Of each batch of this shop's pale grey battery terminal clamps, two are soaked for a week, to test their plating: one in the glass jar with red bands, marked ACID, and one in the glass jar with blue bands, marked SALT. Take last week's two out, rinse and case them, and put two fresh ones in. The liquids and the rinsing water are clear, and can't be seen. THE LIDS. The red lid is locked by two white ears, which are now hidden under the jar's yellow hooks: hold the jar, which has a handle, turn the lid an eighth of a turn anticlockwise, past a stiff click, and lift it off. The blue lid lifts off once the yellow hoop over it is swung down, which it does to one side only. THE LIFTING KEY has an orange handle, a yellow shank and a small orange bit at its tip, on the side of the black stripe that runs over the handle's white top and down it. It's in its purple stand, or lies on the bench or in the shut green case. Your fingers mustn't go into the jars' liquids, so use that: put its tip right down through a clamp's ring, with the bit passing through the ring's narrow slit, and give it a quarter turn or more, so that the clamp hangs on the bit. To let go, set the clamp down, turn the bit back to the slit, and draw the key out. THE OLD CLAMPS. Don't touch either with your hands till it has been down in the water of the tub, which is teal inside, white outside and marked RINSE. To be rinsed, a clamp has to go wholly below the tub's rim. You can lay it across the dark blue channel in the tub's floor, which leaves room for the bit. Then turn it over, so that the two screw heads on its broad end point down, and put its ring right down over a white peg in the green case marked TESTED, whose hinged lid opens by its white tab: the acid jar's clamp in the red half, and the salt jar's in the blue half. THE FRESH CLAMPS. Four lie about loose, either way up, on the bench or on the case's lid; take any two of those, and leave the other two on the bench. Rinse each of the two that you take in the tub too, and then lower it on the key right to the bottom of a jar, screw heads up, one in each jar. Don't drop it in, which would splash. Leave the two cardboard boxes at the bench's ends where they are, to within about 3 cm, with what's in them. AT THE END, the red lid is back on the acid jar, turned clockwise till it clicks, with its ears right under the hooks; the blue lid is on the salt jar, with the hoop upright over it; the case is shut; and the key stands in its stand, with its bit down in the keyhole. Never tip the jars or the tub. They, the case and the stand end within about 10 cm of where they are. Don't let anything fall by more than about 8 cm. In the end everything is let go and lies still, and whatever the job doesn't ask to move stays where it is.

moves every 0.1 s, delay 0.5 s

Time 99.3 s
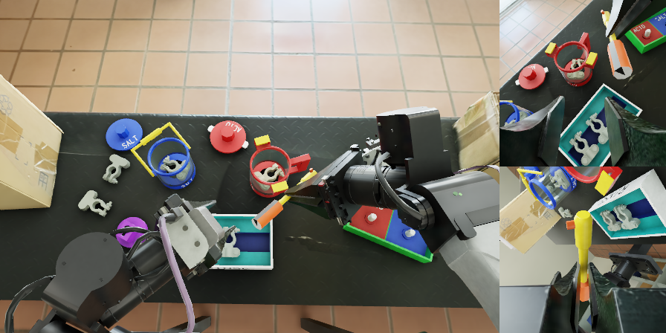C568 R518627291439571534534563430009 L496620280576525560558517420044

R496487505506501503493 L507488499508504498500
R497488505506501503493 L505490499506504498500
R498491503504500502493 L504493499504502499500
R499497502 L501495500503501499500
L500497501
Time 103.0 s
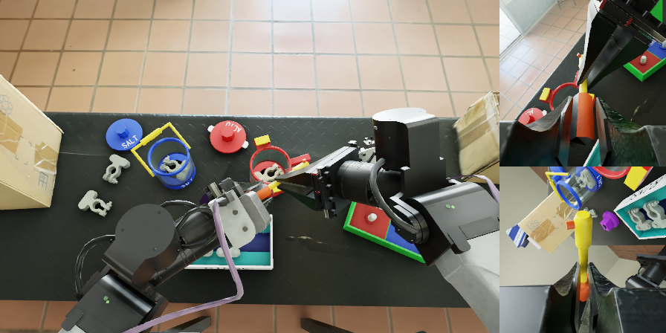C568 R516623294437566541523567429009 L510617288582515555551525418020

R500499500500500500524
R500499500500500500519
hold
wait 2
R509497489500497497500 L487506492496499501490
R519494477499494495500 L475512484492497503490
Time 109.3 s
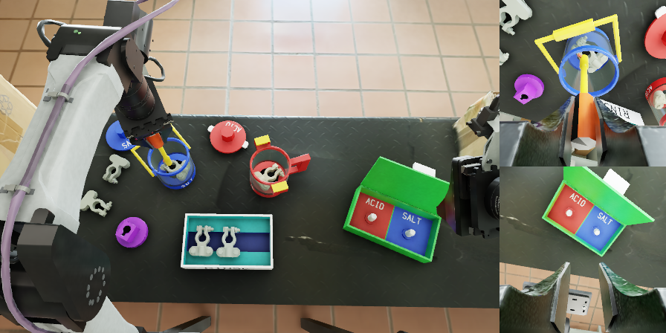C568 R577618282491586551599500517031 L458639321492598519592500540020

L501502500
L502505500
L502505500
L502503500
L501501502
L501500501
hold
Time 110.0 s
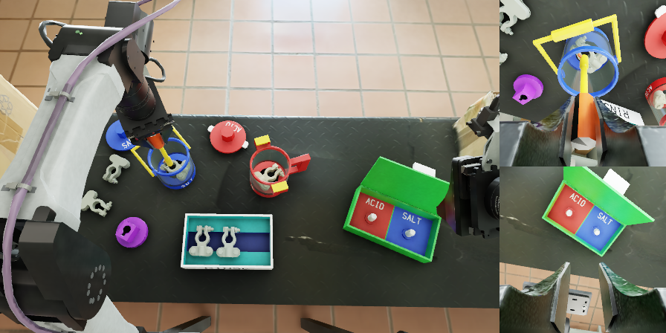C568 R577618282491586551599500517031 L458640321492598518592500540020

hold
hold
L501501500
L502502500499500500490
L502502500
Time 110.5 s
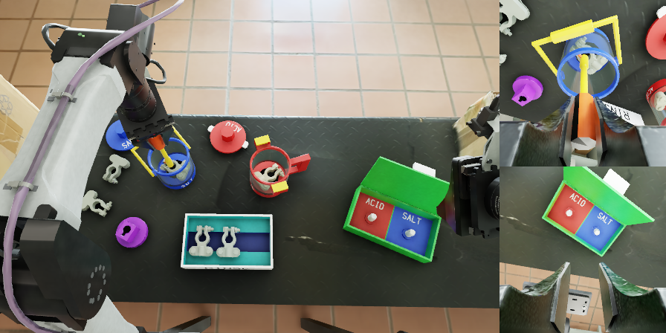C568 R577618282491586551599500517031 L458641321492598518592500540020

hold
hold
hold
L501498500
L501498500
L501498500
L501498500
L501498501
L501498501
L501498501
L501498501
L501498501
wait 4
L500503500499499500490
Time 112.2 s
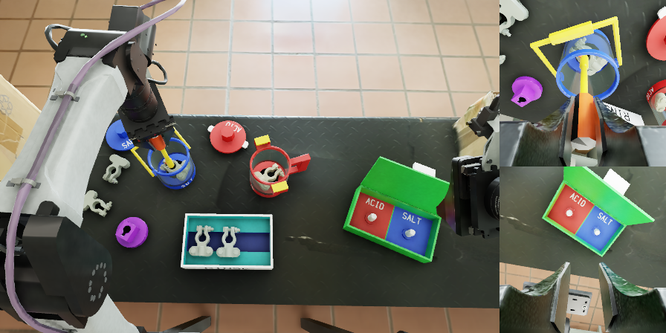C568 R577618282491586551599500517031 L458642321492598517592500539020

L500506499498500500490
L500509499497500500490
L500508499
L499508499497500500490
L499508499497500500490
L499510499497500500490
L499507499
L499504499
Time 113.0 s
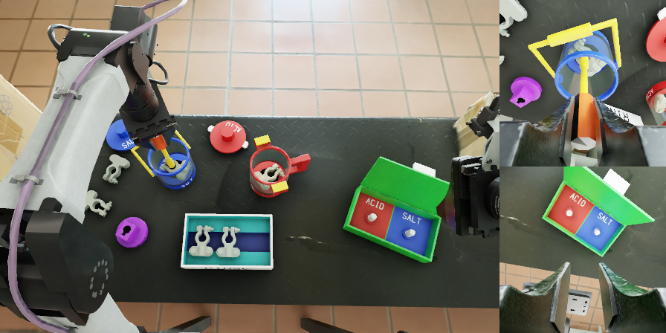C568 R577618282491586551599500517031 L459643321492598516592501540020

L500505500
L500508500
L501511501
L501510501
L500512500
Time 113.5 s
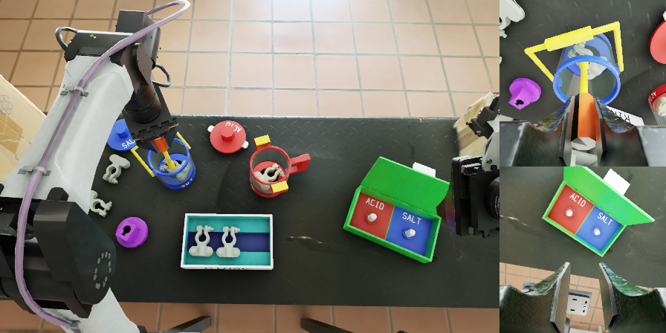C568 R577618282491586551599500517031 L459646321492599513592502540020

L500514499
L500516498
L500516498
L500515497
L499515497
L499516496
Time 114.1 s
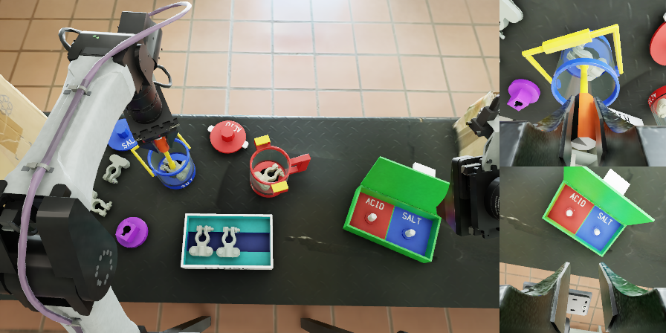C568 R577618282491586551599500517031 L459647322492599513592502540020

L500500500
hold
hold
hold
hold
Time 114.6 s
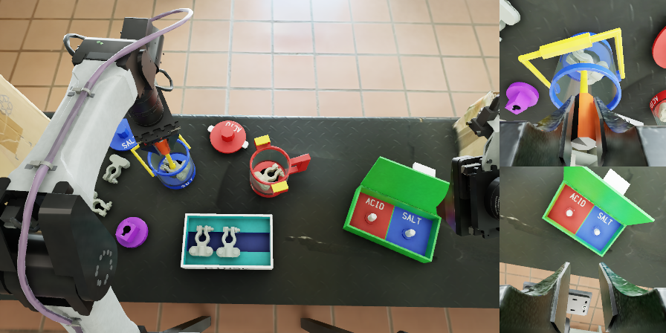C568 R577618282491586551599500517031 L459649322492599513592502540020

hold
L500509499498500500490
L500518498495500500490
L500518498495512500490
L500518498494525499490
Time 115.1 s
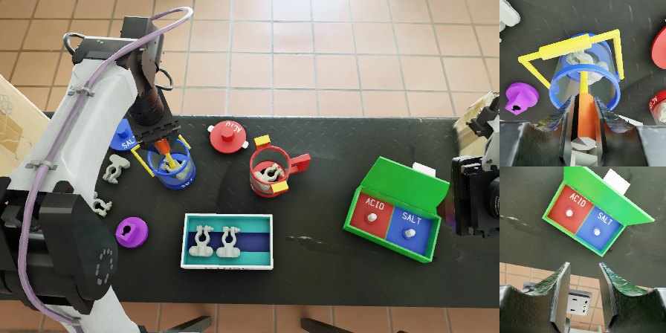C568 R577618282491586551599500517031 L459649322492599513592502540020

L500518497494536497490
L501518496494543497490
L501518496495546496490
L501518496495548496490
L502518492494549495490
L501518489493549495490
L501518488494549495490
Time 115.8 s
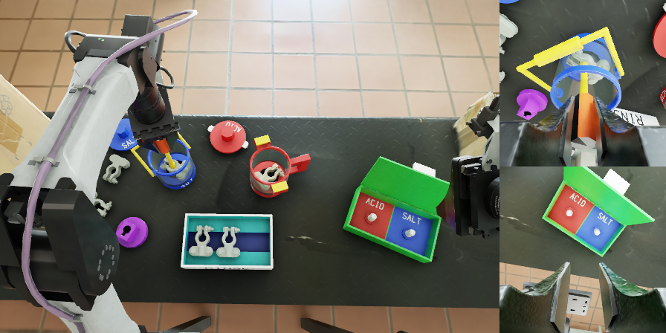C568 R577618282491586551599500517031 L459649323497599513599501517020

L502518488494550495490
L502518488494550495490
L502518487494550495490
L501518487495550494490
L501518487495550494490
